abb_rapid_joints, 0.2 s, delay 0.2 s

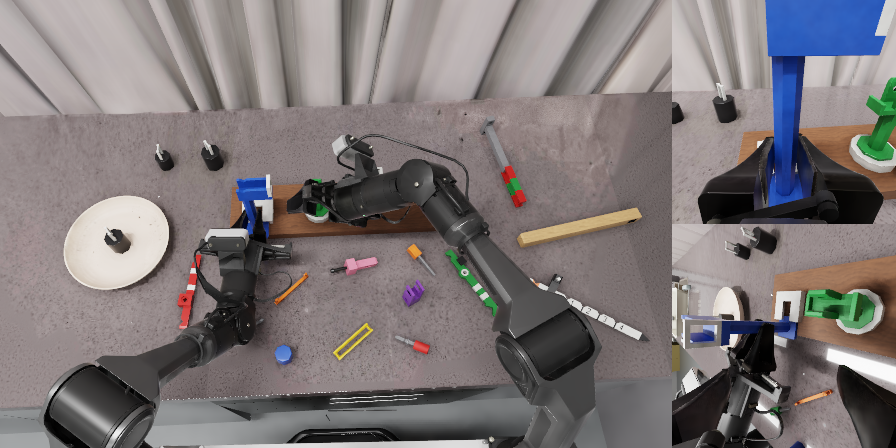R joints 28 109 -99 43 56 8, 389 36 143, 19 72 -67, 13 -70 -71, 90. L joints -31 95 -36 -39 -48 21, 410 152 75, 97 -7 -22, -8 -100 0, 18. Camera 2 9 852, 45 -1 -89, -3 -100 0
T_ROB_R: MoveAbsJ [28.1,108.6,-99.2,42.9,56.3,7.7], vmax, fine, tool0;
T_ROB_R: g_MoveTo 89.8;
T_ROB_L: MoveAbsJ [-31.1,95.0,-36.4,-38.7,-47.7,21.3], vmax, fine, tool0;
T_ROB_L: g_MoveTo 18.3;

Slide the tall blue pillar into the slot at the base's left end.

T_ROB_R: g_MoveTo 90.3;
T_ROB_L: MoveAbsJ [-31.1,95.1,-37.1,-39.2,-46.7,21.7], vmax, fine, tool0;
T_ROB_L: g_MoveTo 0.0;
